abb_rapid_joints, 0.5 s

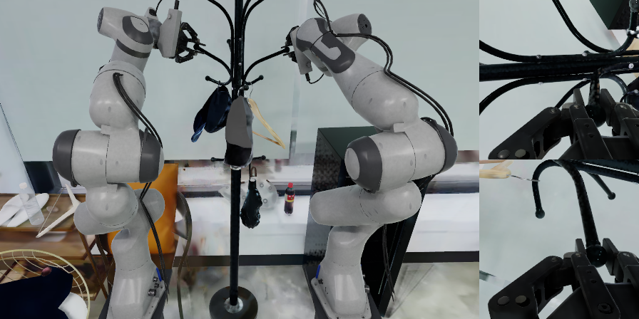R joints 1 -49 8 -130 48 144 34, 444 -189 1526, 81 51 -30, 15 31 94, 23. L joints 20 -49 -16 -121 -74 114 -29, 405 121 1542, 58 -75 -32, -20 25 -95, 23. Camera -749 -8 1703, 88 0 -47, -1 -100 -1
T_ROB_R: MoveAbsJ [1.4,-48.6,8.1,-129.6,48.0,144.2,34.4], vmax, fine, tool0;
T_ROB_R: g_MoveTo 23.0;
T_ROB_L: MoveAbsJ [20.3,-48.7,-16.0,-120.7,-74.0,113.6,-29.1], vmax, fine, tool0;
T_ROB_L: g_MoveTo 23.2;

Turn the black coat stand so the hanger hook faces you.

T_ROB_R: MoveAbsJ [0.3,-48.9,10.2,-129.4,47.3,144.4,37.7], vmax, fine, tool0;
T_ROB_R: g_MoveTo 0.0;
T_ROB_L: MoveAbsJ [20.1,-46.9,-15.0,-120.0,-73.5,113.4,-28.0], vmax, fine, tool0;
T_ROB_L: g_MoveTo 0.0;
